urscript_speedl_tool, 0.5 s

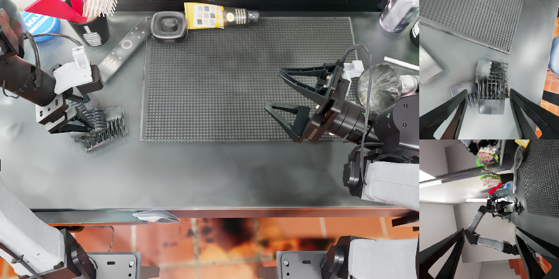R 116 514 269, -91 -4 42, -10 98 -14, 87. L -242 648 295, 48 87 -4, 28 -20 -94, 72. Camera 701, 0 94 34, 100 -1 0

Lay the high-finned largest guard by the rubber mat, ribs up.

speedl(in_tool([0.000, 0.000, 0.000, 0.00, 0.00, -0.01]), a=5) # right
rq_move(30) # right
speedl(in_tool([0.000, 0.000, 0.021, 0.00, 0.00, 0.00]), a=5) # left
rq_move(69) # left
